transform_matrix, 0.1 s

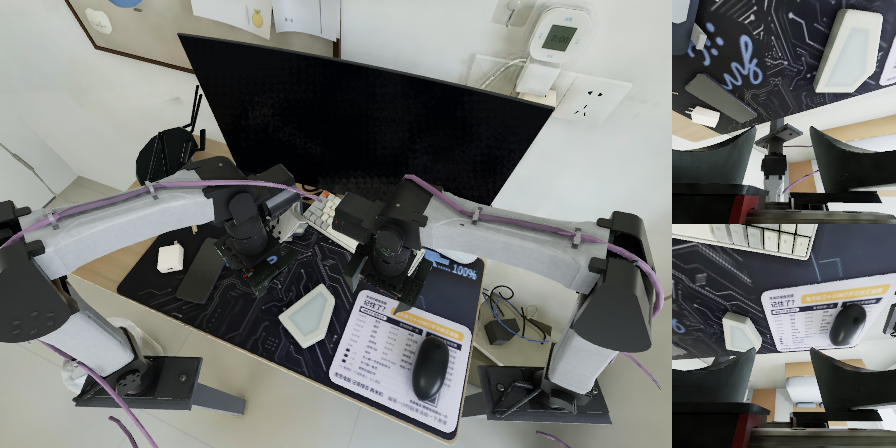R 144 -68 112, 3 -1 -100, -47 -88 -1, 87. L 174 186 125, -2 -1 -100, -69 -72 2, 86. Camera -84 -5 719, 54 3 -84, 3 -100 -1
right matrix: 0.882 -0.471 0.029 0.144 -0.471 -0.882 -0.008 -0.068 0.029 -0.007 -1.000 0.112; gripper: 0.087
left matrix: 0.722 -0.691 -0.024 0.174 -0.692 -0.722 -0.011 0.186 -0.010 0.024 -1.000 0.125; gripper: 0.086

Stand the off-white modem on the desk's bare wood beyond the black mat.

right matrix: 0.884 -0.467 0.027 0.142 -0.467 -0.884 0.003 -0.106 0.023 -0.015 -1.000 0.119
left matrix: 0.758 -0.652 -0.016 0.182 -0.652 -0.758 0.006 0.141 -0.016 0.006 -1.000 0.120; gripper: 0.087
